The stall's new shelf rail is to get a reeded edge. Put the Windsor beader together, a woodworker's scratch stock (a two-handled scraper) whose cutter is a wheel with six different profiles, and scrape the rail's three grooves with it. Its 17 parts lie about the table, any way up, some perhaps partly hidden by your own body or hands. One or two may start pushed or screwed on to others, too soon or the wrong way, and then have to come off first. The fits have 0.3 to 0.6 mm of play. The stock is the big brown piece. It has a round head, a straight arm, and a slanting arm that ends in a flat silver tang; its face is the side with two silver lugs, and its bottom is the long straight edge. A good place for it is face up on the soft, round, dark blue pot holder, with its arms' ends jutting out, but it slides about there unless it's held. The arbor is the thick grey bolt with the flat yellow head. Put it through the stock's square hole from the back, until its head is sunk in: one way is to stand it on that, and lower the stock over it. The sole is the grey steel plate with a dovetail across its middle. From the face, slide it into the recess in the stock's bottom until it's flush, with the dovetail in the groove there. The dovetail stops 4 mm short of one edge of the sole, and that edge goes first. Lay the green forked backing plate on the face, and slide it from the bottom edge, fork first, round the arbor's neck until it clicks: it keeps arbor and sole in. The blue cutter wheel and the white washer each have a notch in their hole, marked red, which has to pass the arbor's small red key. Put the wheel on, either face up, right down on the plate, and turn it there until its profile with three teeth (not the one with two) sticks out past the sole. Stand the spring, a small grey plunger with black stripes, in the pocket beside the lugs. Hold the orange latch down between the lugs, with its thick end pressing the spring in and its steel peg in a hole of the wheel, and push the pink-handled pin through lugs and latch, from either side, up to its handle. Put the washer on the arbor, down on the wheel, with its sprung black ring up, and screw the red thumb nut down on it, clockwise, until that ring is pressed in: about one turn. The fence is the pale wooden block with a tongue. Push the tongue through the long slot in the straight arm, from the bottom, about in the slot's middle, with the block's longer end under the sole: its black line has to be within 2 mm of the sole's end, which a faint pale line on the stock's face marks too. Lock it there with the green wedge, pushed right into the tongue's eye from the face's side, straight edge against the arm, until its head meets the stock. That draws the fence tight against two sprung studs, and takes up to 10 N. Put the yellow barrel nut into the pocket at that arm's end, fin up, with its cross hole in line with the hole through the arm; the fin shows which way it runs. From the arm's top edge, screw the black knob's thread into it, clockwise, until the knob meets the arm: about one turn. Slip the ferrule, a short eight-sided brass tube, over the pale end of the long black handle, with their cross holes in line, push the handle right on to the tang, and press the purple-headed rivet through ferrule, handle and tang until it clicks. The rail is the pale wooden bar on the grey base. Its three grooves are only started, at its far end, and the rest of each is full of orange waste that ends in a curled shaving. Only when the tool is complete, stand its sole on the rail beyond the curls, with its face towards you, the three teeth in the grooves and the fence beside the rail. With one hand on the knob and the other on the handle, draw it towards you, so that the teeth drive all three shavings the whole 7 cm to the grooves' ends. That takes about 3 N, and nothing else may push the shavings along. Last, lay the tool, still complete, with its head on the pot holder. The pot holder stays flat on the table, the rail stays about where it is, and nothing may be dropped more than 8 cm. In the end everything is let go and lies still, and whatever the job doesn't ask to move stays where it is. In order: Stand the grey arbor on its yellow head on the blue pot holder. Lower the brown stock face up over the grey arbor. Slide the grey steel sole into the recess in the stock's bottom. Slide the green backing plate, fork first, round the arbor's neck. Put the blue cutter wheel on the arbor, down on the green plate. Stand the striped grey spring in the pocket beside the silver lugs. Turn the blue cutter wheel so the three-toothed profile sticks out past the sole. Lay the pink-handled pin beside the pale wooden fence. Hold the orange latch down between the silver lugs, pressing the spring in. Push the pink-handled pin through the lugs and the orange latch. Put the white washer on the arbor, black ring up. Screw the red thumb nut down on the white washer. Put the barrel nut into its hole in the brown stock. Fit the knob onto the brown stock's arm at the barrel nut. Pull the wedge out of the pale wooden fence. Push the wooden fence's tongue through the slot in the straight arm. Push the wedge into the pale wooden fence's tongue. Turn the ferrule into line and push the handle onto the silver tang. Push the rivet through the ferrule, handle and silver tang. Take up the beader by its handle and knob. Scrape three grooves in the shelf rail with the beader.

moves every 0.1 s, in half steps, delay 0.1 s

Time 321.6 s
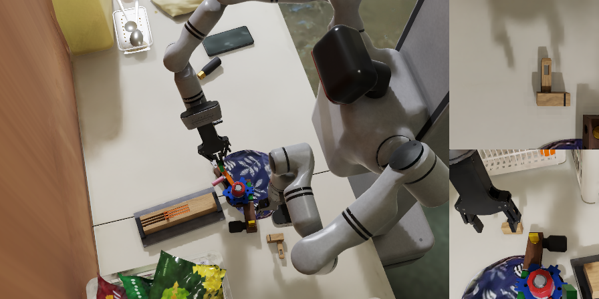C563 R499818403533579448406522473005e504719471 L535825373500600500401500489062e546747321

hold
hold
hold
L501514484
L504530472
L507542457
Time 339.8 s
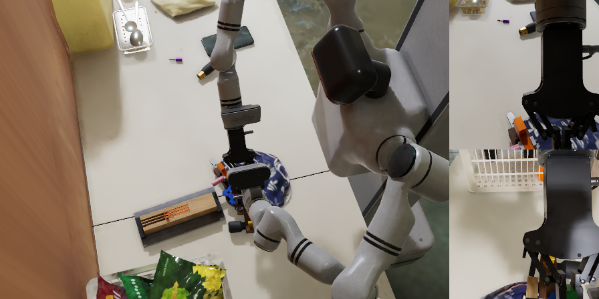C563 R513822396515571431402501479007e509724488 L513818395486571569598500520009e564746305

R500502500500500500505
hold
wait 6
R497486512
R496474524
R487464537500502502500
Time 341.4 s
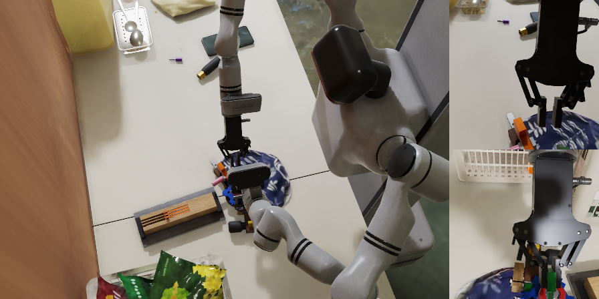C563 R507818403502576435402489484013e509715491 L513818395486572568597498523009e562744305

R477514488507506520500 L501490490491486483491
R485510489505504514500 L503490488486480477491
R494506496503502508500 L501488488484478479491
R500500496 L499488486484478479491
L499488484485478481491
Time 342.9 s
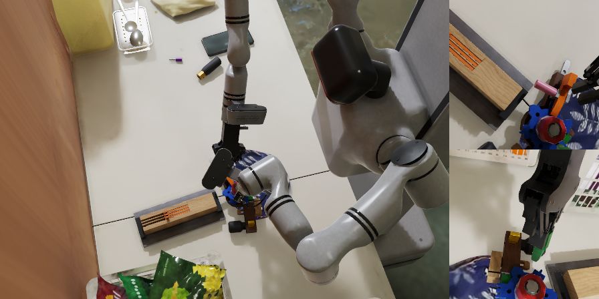C563 R503820401491579439403479487013e507714485 L513814384495596528543476587009e542727315

L501516488483472489491
L503520488483472489491
L503520490483472489491
L503520488483470491491
L501520488481470493491
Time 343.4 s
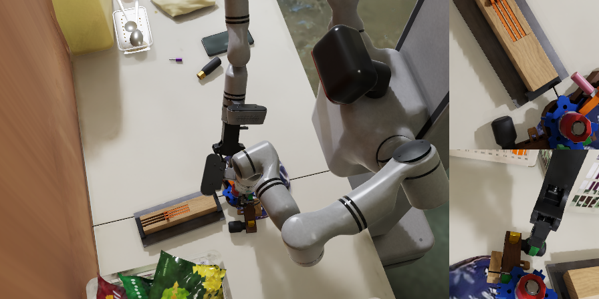C563 R503820401491579439403479487013e507714485 L514819381498599513513487598009e536726323

L501520490481472493491
L501518492483474493491
L504524494490484497491
L504526496494492498491
L504526498496496498491
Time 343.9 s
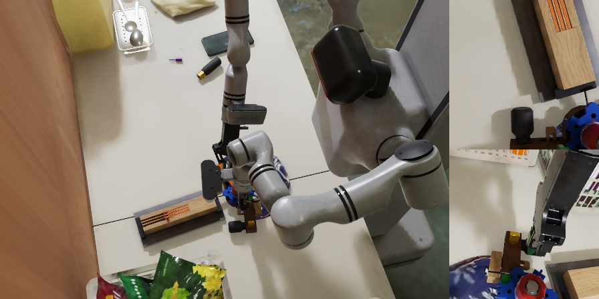C563 R503820401491579439403479487013e507714485 L514825378501600501492499600009e533728330

L504514500
L504512502
L502514500
L504516500
L504516500
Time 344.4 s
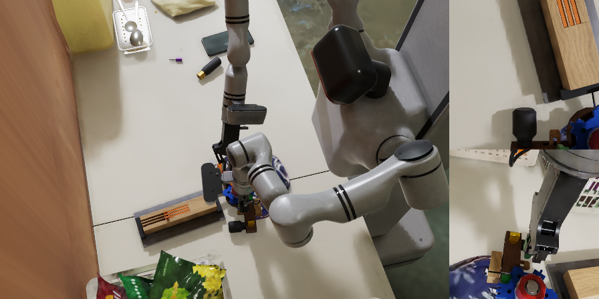C563 R503820401491579439403479487013e507714485 L514828378501600501491500600009e533730332

L502516500
L502512500
L502506502
Le504510500
Le504510500
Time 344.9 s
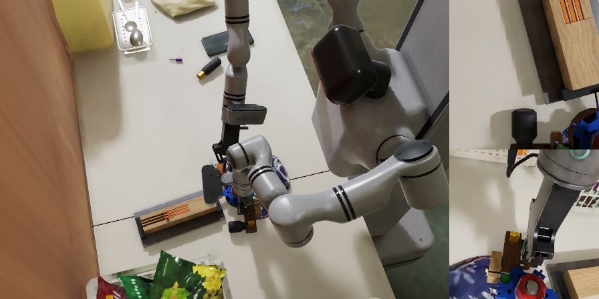C563 R503820401491579439403479487013e507714485 L514831378501600501491500600009e534732332

hold
hold
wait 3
L502506500
L502512500
L502516500
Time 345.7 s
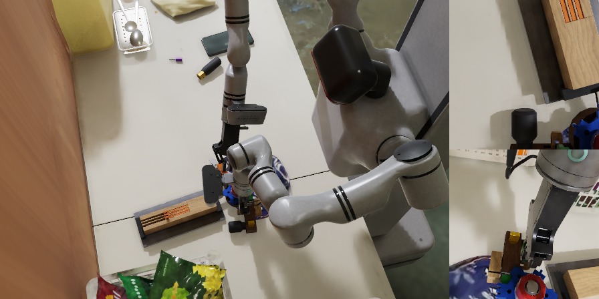C563 R503820401491579439403479487013e507714485 L514832378501600500492500600009e534733332

L502512500
L502504500
L500502500
hold
hold
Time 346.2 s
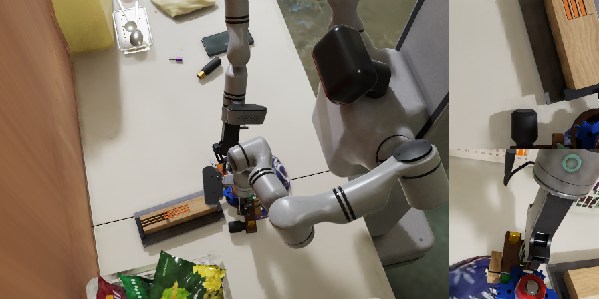C563 R503820401491579439403479487013e507714485 L514833378501600500492500600009e534735333

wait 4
L500502500
L500506500
L500508500
L500510500
L500506500
hold
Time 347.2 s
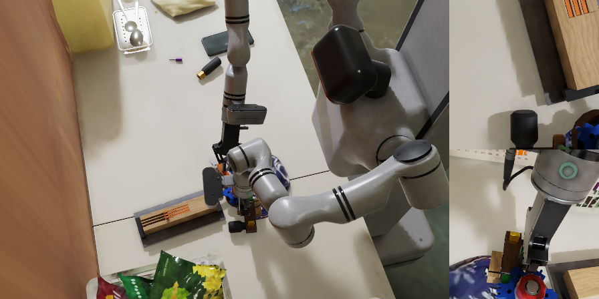C563 R503820401491579439403479487013e507714485 L514835378501600500492500600009e534736333

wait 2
L500504498
L500508498
L500512500
L500514500
L500518500
L502516500
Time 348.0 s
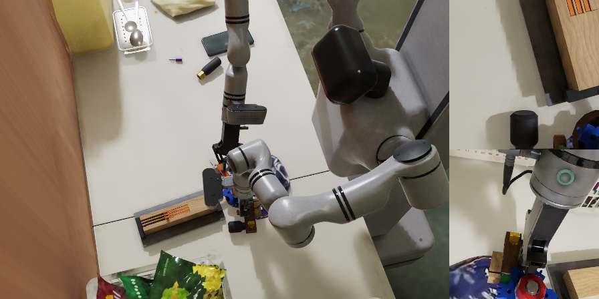C563 R503820401491579439403479487013e507714485 L514837378501600500492500600009e535736333

L502510500
L502508498
L502506498
L502506498
L502506498
L502506498
L502506498
L502506498
L502506498
L502506498
L502506498
L502506498
L502506498
L500502500
L500500500
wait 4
L500500500500498500514
L500500500500498500507
L500500500500500500505
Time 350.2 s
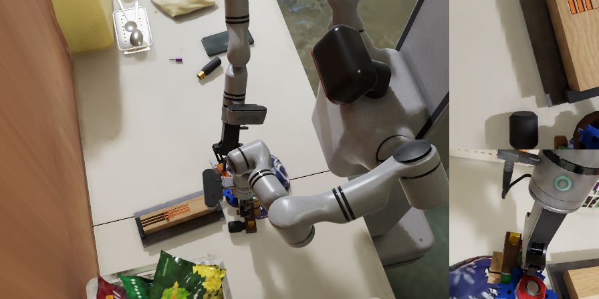C563 R503820401491579439403479487013e507714485 L514837378501600500491500600016e535737334

hold
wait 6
R500500524504504496500
R500502548507510491500
R493502569511514489530
R493502573511514489530
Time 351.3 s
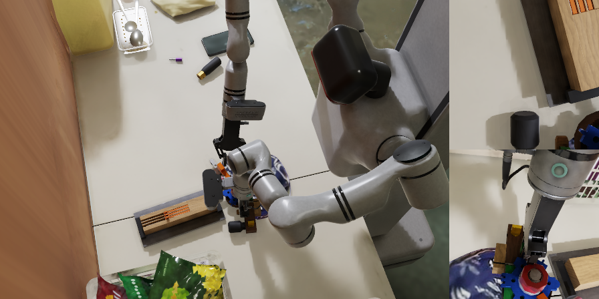C563 R503821409493582443402485491022e508711488 L514837378501600500491500600016e535737334

R491500575511516489520
R494500577511516489505
R494500577511516489500
R493500575511516489500
R493500545508510495500
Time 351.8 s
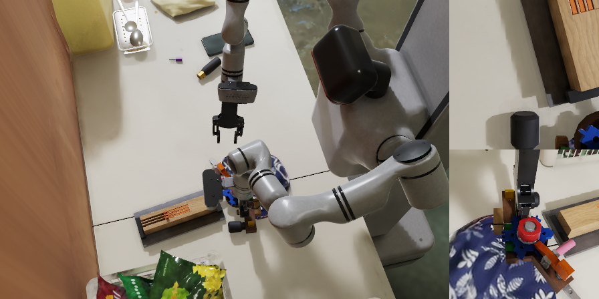C563 R503822428495588452400496503043e511703493 L514837378501600500491500600016e535737334

R491500545508510495500
R495500563510514493500
R492500577511516491500
R493498547508510495500
R491498545508512495500
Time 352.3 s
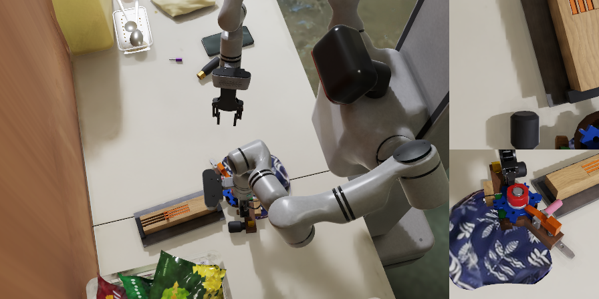C563 R502822442495591460401501513043e514699495 L514837378501600500491500600016e535737334

R494500561510516493500
R492502577512516493500
R493500545508510495500
R493498545508512497500
R496498560510514495500e513488513
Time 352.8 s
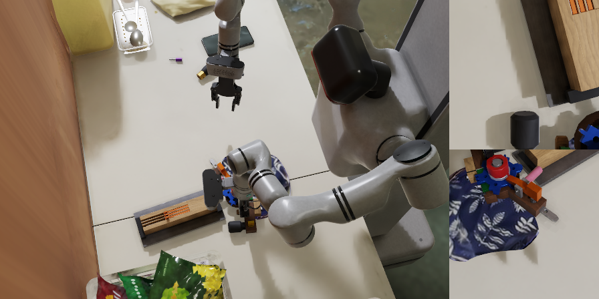C563 R502823455497594467403505524043e516695496 L514837378501600500491500600016e535737334

R496500577512516493500
R494500549508508497500
R495502546508512497500
R497502562510514495500
R494500577512518495500
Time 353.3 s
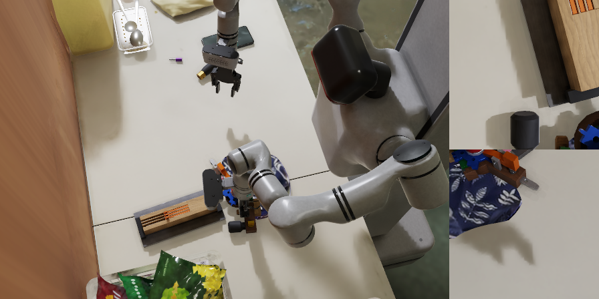C563 R501824470498597476407507536043e517693498 L514837378501600500491500600016e535737334

R495500546508512495500
R497500546508510497500
R496500560510514497500
R496502577512518495500
R495500546508512497500
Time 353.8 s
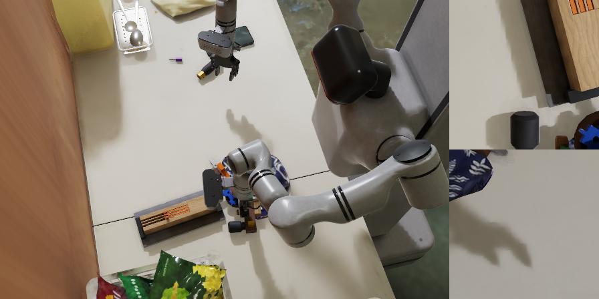C563 R501824486499599485412507548043e518692499 L514837378501600500491500600016e535737334

R497500546508512497500
R496500560510516497500
R496502577512518497500
R501500544508510497500
R499500542508510497500
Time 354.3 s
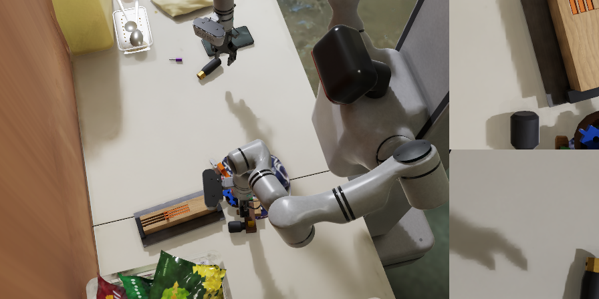C563 R500825500501600493419505558043e519693500 L514837378501600500491500600016e535737334

R497502546508512497500
R498502550508512499500
R503502538506510500500
R500500530506508500500
R500500526504506500500
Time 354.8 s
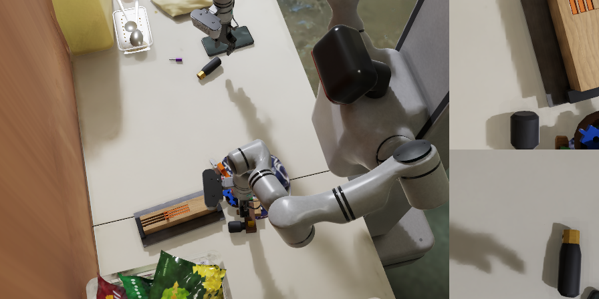C563 R500825510501600499424501565043e518694500 L514837378501600500491500600016e535737334

R499500520504504498500
R499500518502504498500
R497500514502504500500e503504508
R499502514
R499500518504504500500
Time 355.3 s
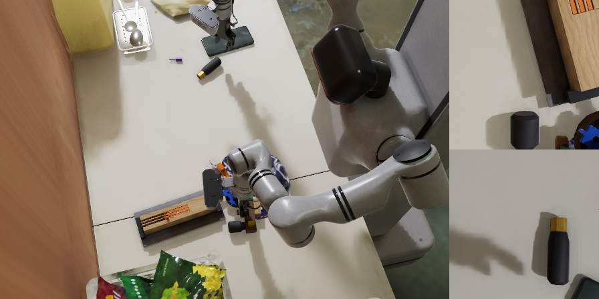C563 R500825514502600501426501567043e518695501 L514837378501600500491500600016e535737334

R499498516
R498498506
hold
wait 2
R489514487
R480530475500502500500
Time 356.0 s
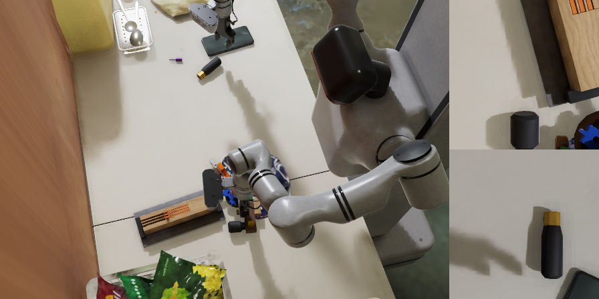C563 R499826515502600502428500569043e517697500 L514837378501600500491500600016e535737334

R473544462
R475544462500502500500
R484534469
R491530481
R491530487502502502500
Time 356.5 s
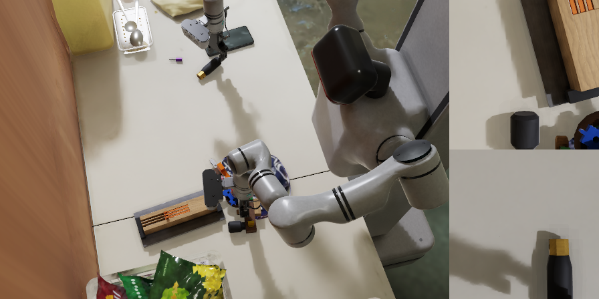C563 R493835508502600502428500570043e512704495 L514837378501600500491500600016e535737334

R497520492
R500518498
R498520502
R502520498
R502518498
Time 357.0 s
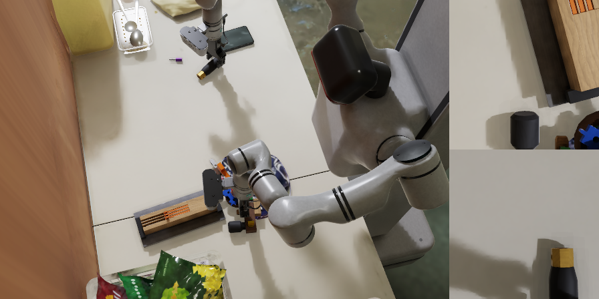C563 R493840507501600503429499570043e511709494 L514837378501600500491500600016e535737334

R502516500
R502516500
R500514500
R500512500
R502510500
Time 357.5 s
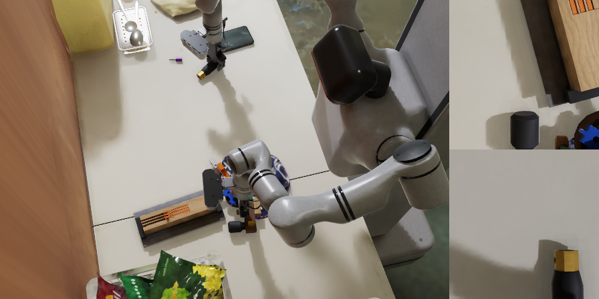C563 R493843507501600503429498571043e511712494 L514837378501600500491500600016e535737334

R502506500
hold
hold
hold
R500500500498500500460
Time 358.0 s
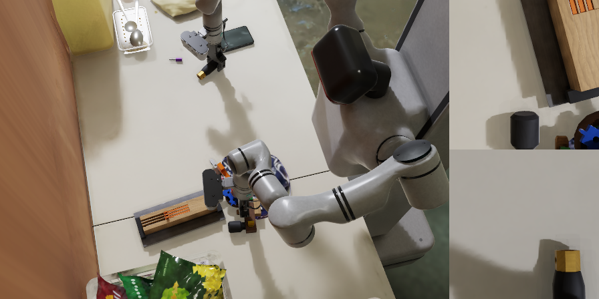C563 R493844507501600503429499571043e511713494 L514837378501600500491500600016e535737334

R500500500500500500460
R502500502500500500471
R500500500500500500473
R500500498500500500473
R500500500500500500473
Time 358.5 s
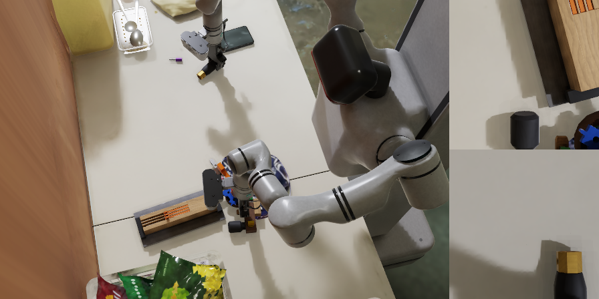C563 R493844507501600503429499571028e511712494 L514837378501600500491500600016e535736333

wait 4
R500478500 L500478502
R500458500 L500454502
R499454484494496502490 L497436512508502499516
R502458466488494503490 L495430520516506499516
R502474474490496503490 L495452514512504499511
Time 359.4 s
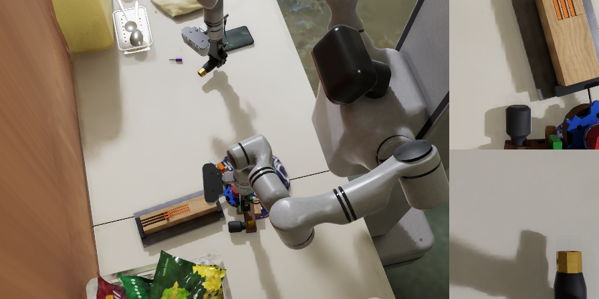C563 R494837502501600498427502568028e512706496 L515826382503600507494494600030e534732330

R501486462486492505490 L495460516514504499500
R510492441480488505490 L500450530522510498500
R514494441480490503490 L498448532524508500500
R512494445480490503490 L498450530524508500500
R513492437478488506490 L500446532524510500500
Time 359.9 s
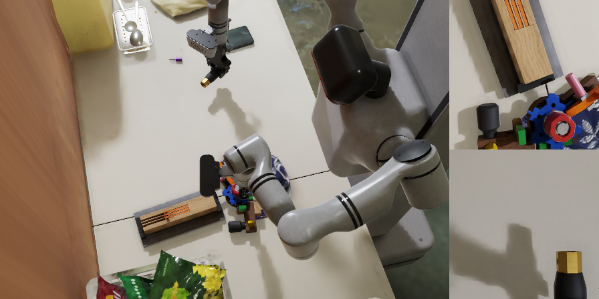C563 R495834488498598482420509559028e517704502 L515815389504597524502476597032e536729324

R516494443480490505490 L498450530522506500500
R514494443480492505490 L500450530522506500500
R513494437478490506490 L500448532524508500500
R516494441478492506490 L500450530524508500500e511512487
R518496443480492507490 L498462522518506501500e509512491
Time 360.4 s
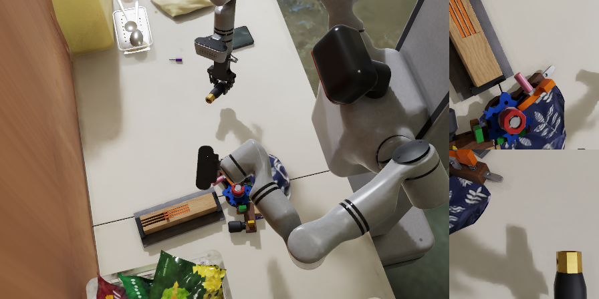C563 R499832471495593463413515548028e522707509 L514801397506590543510456589032e539728319

R518496439478490508490 L501474518512504499500
R516496439478490506490 L501476518510504499500
R520496438478492506490 L501486508506502500500
R519496432479490510490 L500494502
R519498436480492507490
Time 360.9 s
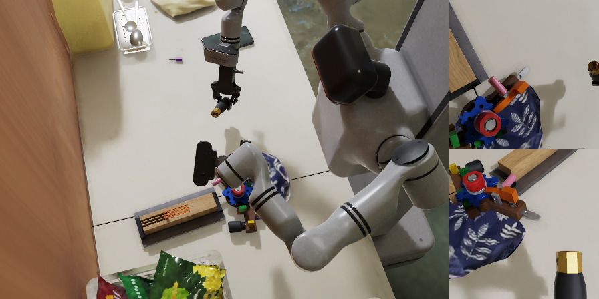C563 R502830454492583445407514535028e527715515 L514797400508587549512450586032e540730318

R519498434478492508490
R519496430477490510490
R519496436480492507490
R517496435481492509490
R517494429477490512490e531564506
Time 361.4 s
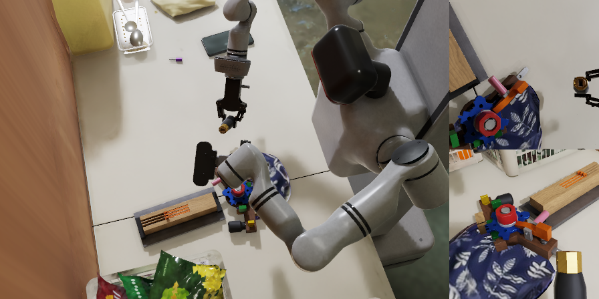C563 R505828438490571430404510525028e533726518 L514797400508587550512450586032e540730318

R519496434479492510490
R520498440481494509490
R516496445482496507490
R515498453486496505490
R509496461488496507490
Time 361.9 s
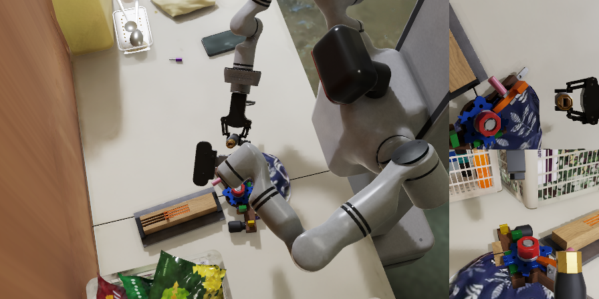C563 R508827423488558420402505518028e539739517 L514797400508587550512450586032e540729318

R508496469490496505490
R508498475492498503490
R505498480494498502490
R507498481494498502490
R505498484494498504490
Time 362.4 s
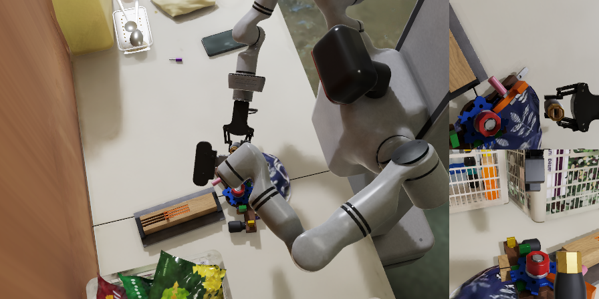C563 R509827418488553416401502515028e540744516 L514797400508587550512450586032e540729318

R505498484494498502490
R505498484494498502490e493508492
R503496486e492502495
R501496492
R500498496
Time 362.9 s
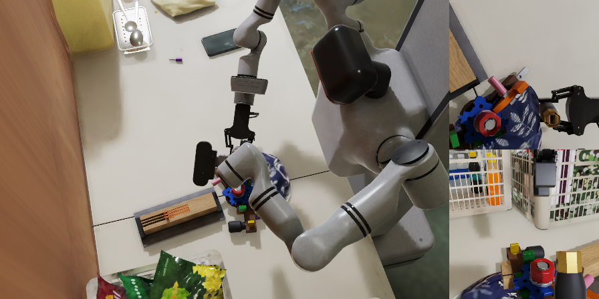C563 R510827415488550414401500514028e540746515 L514797400508587550512450586032e540730318

R502498496
R502498496
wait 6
L493516509502500500500
L485532517504500500500
L482546525506498498500
L484546527506498498500
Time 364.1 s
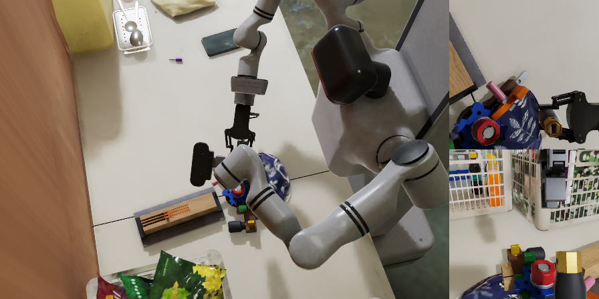C563 R510826415488549414401500514028e540746515 L511802403508585552512448584032e540733321

L489536521
L495528516
L495526516502500500500
L497518512
L501516508
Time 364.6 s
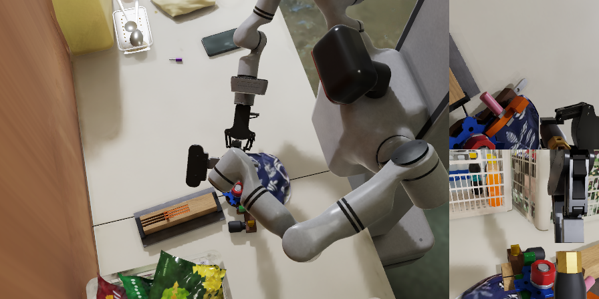C563 R510826415488549414401500514028e540746515 L509809407508584554511446583032e539738325

L501518508
L501518510
L500512506
L502512506
L500514506
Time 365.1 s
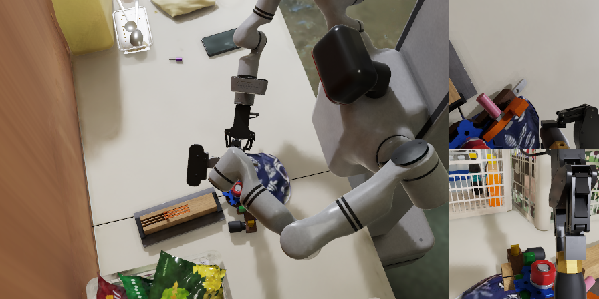C563 R510826415488549414401500514028e540746515 L510811409508584554511446583032e539739327

L503516508
L500514506
L502510504
L500506500
hold
